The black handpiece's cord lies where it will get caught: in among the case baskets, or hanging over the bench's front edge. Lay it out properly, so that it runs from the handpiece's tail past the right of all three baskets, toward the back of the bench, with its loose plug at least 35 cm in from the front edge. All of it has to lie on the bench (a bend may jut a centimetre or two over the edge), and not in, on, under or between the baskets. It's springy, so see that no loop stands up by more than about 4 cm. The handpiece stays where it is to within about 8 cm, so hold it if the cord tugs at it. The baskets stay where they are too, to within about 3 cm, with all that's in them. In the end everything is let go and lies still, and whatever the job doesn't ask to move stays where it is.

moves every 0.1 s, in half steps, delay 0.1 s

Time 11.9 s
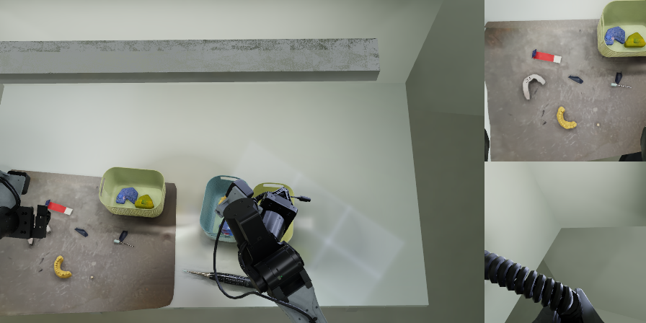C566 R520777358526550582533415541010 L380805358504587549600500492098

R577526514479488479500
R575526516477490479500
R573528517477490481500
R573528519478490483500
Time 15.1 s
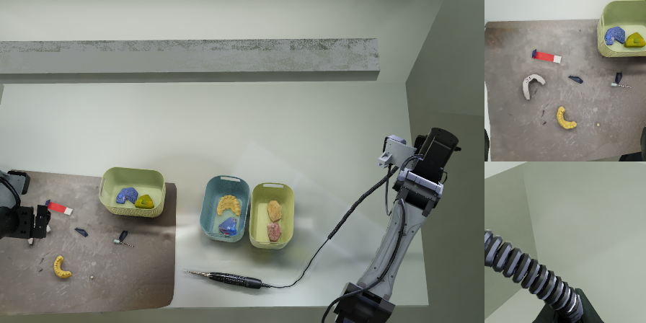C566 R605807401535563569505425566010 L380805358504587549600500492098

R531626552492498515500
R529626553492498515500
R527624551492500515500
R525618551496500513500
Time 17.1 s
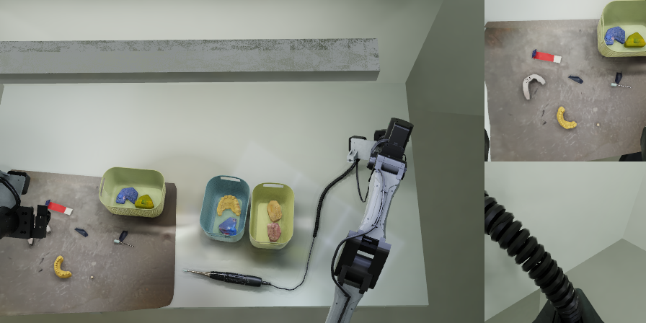C566 R592866432517575564491436577010 L380805358504587549600500492098

R467576506488488502500
R469578506488490502500
R469578506488490502500
R472574504488492502500
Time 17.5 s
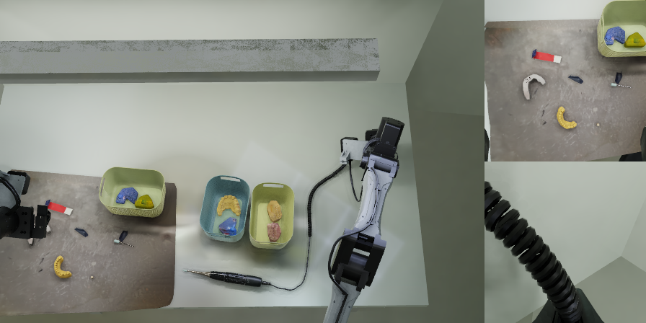C566 R589869433515576564487438577010 L380805358504587549600500492098

R478566501490494501500
R482562498490494501500
R482564498490494501500
R482568498490494501500
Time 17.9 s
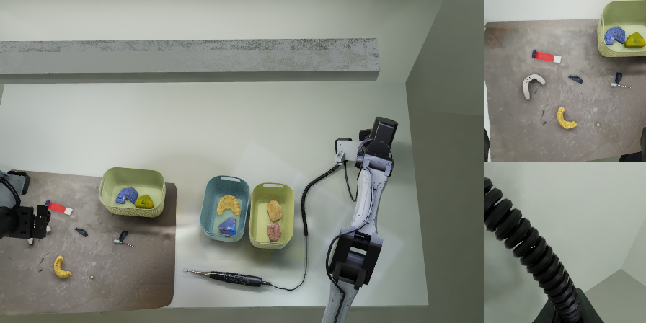C566 R586871435514576563484438577010 L380805358504587549600500492098

R482570498488494502500
R485568496490496501500
R491562495490498501500
R495558493490498501500
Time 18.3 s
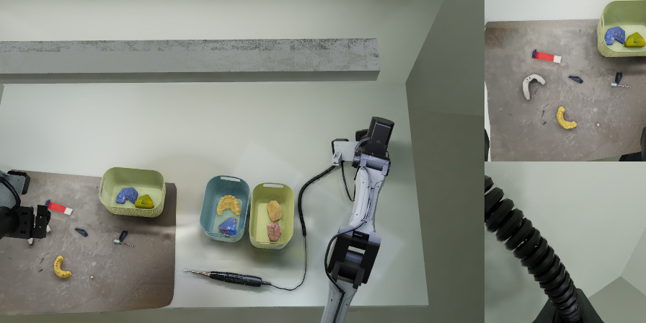C566 R584872435513577563483439577010 L380805358504587549600500492098

R497558492490498501500
R497558492490498503500
R497558492490500503500
R497552492492500503500
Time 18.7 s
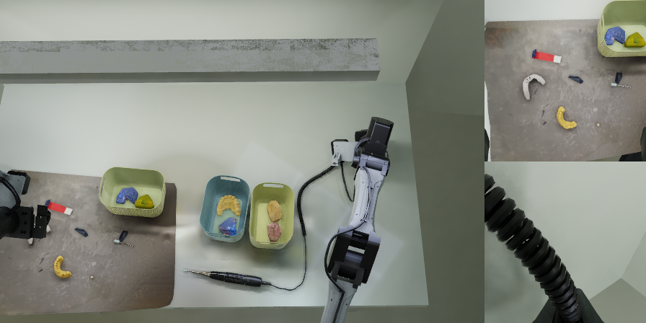C566 R584874435512577562482440578010 L380805358504587549600500492098

R497532496
R498512498
R498506498
R498506498
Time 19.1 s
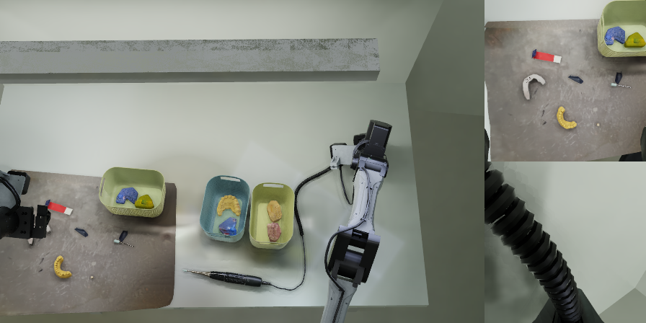C566 R584879434512579560483442579010 L380805358504587549600500492098

R497508496
R497506496
hold
hold
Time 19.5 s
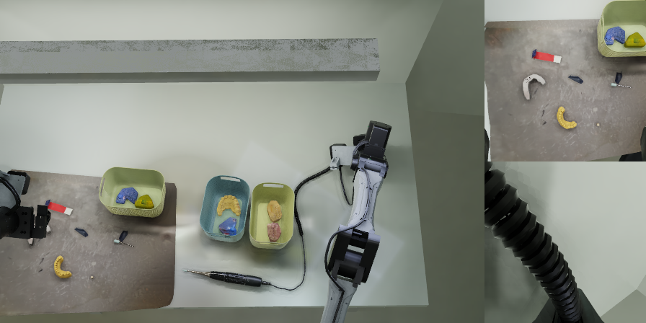C566 R584880434512579560483442580010 L380805358504587549600500492098

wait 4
R500496500
R500494500
R500494500
R509490509507500505500
R517484518515502510500
R528482527524502513500
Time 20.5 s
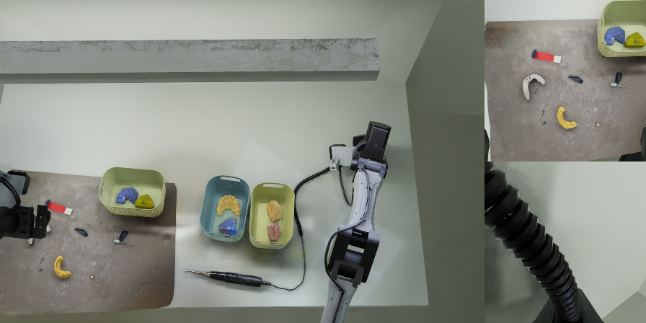C566 R583880435510578561483441579010 L380805358504587549600500492098

R532486530526504515500
R539498519518506516500
R538510515514506514500
R533514518514504512500
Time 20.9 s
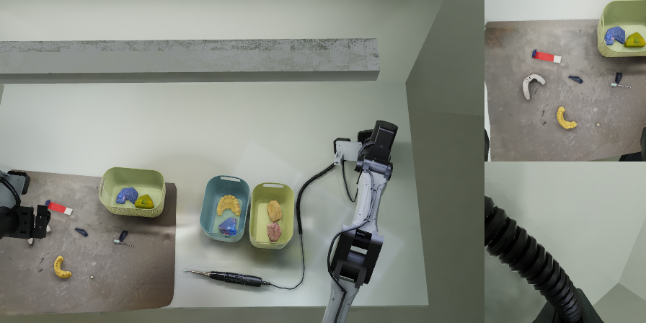C566 R586878439506571570488431572010 L380805358504587549600500492098

R527504521515504510500
R527492523515504508500
R531490522515504508500
R533494520515506506500
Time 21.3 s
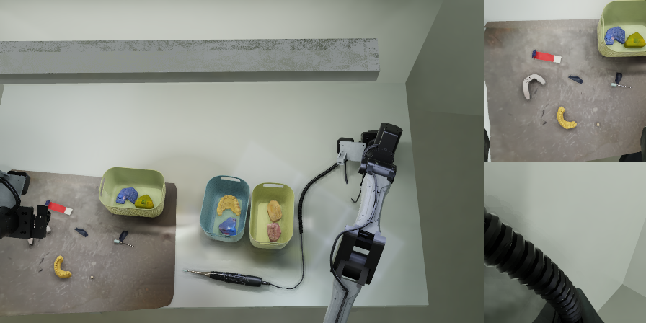C566 R587879441503568573491427568010 L380805358504587549600500492098

R530496514513506504500
R526494511510504503500
R521494509508504501500
R519496508506504501500
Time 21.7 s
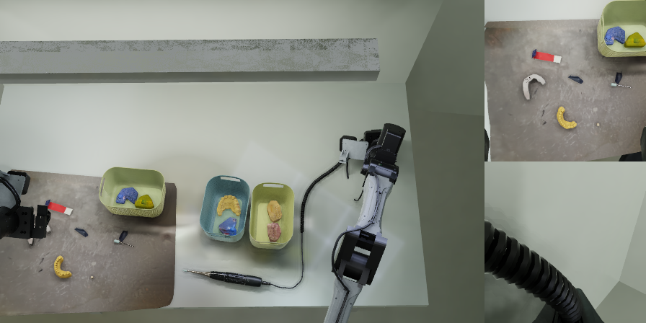C566 R588879442502566575493425566010 L380805358504587549600500492098

R521498505506504501500
R521498505506504501500
R519498504
R514496502
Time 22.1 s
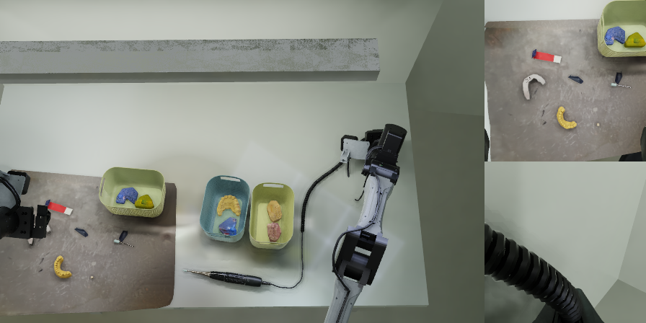C566 R590879443503565576494424565010 L380805358504587549600500492098

R506494503
R501496504
R498498502
hold
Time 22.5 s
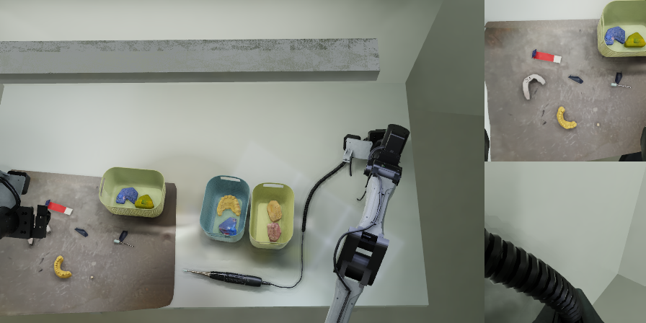C566 R591879443503564577495423564010 L380805358504587549600500492098

hold
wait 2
R498500500498500500521
R498502500498500500521
R498502500498500500512
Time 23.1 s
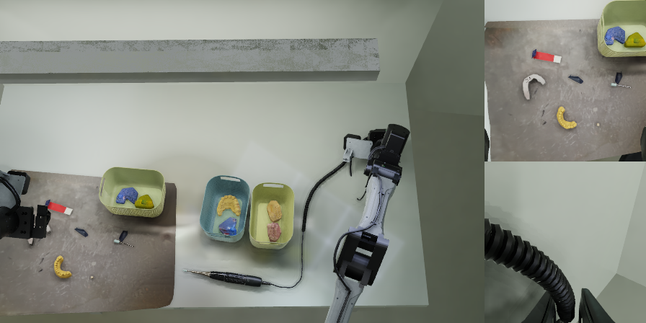C566 R591878443504563577494423563029 L380805358504587549600500492098

R498504498
R498504498
R500502498
R498486482
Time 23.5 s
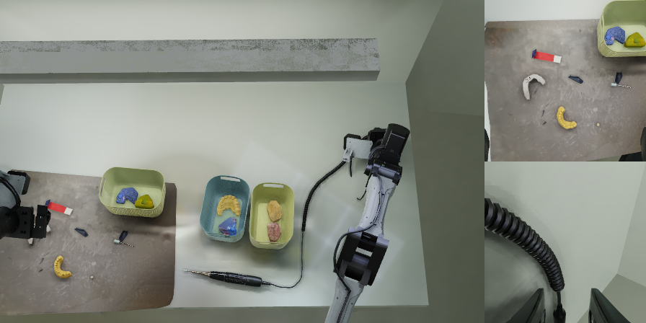C566 R591879443503564577495424564030 L380805358504587549600500492098

R498470466
R495442448500500500511
R498418440500502502511
R506392439501510508512
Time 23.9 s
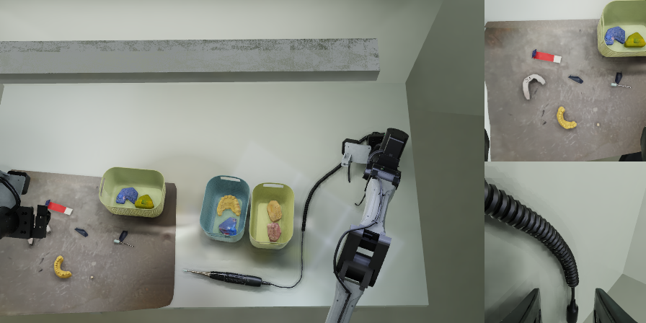C566 R590879438503566575495425566038 L380805358504587549600500492098

R512368442506518513507
R513356448507526519509
R514360452507532525506
R515378458506534527507
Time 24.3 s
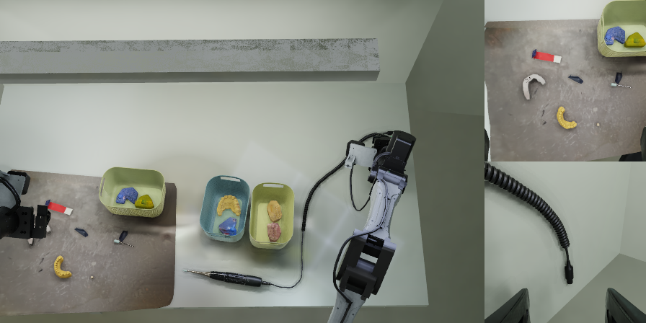C566 R590863429503568573509427567052 L380805358504587549600500492098

R515396458504538530500
R517404463502538528506
R520394469504540528500
R520396483510530515500
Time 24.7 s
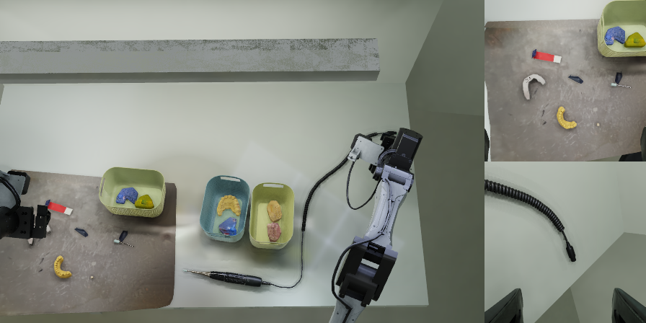C566 R590857423503573569530434569059 L380805358504587549600500492098

R519402493517520504500
R515420494514512498500
R513432494512508496500
R513436494509506495500
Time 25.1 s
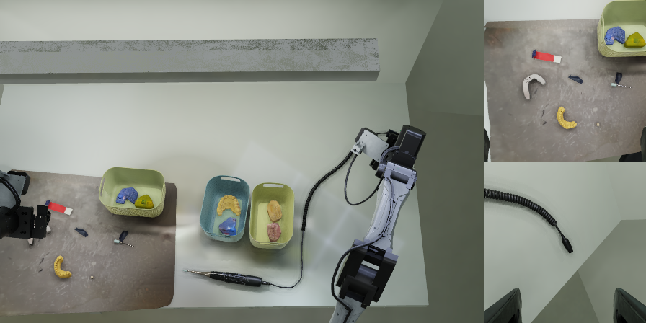C566 R590853422504572569541436565060 L380805358504587549600500492098

R513434494509504495500
R511440494509504495500
R508450497509502495500
R502474500
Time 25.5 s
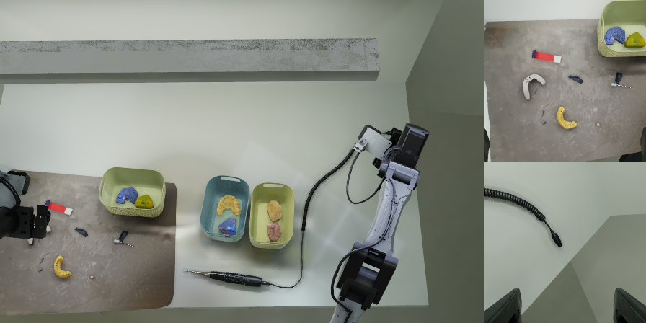C566 R592846422507570571541433562060 L380805358504587549600500492098

hold
R498518502
R498518502
R498518500
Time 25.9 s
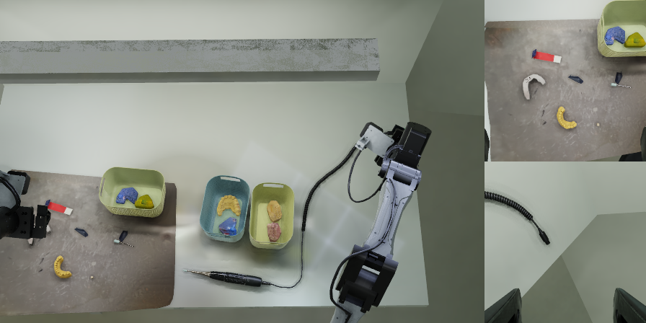C566 R592842422508568573540431560060 L380805358504587549600500492098

R498520500
R498520500
R498520498
R498520498
R498520498
R498520498
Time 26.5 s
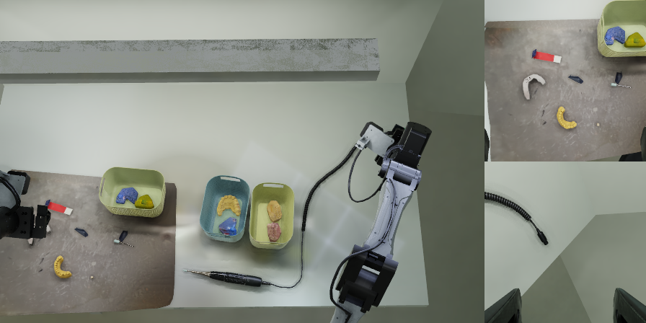C566 R592842422508568573540430560060 L380805358504587549600500492098

R498518498
R498514500
R498510500
R500508502
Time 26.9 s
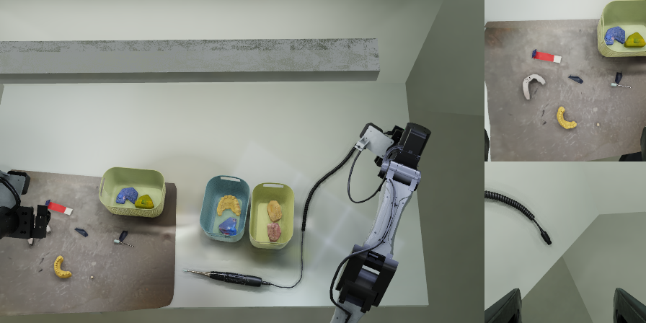C566 R592844422508568573540431560060 L380805358504587549600500492098

R500508502
R500506502
hold
R500494500
R500494500
